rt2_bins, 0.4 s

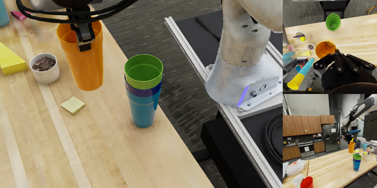R 386 30 328, -2 -8 -100, 1 100 -8, 2. Camera 435 490 732, -21 -60 -77, -94 33 0

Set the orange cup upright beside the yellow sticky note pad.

0 141 126 83 128 128 128 255
